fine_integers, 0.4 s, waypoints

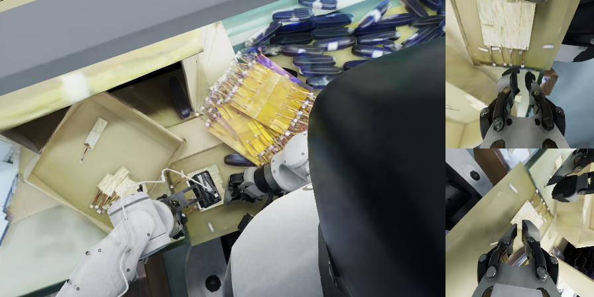R 186 93 33, 0 68 -73, 61 58 54, 9. L 183 211 48, 4 -22 -98, -99 -13 -1, 12. Camera 121 130 1076, 16 -6 -99, -34 -94 0
18568,9305,3322,-8728,-25731,-10141,905,18309,21073,4826,22515,-19705,2611,1169

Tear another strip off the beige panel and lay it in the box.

18567,9305,3322,-8754,-25742,-10126,996,18272,20329,1340,22293,-19828,2493,1171
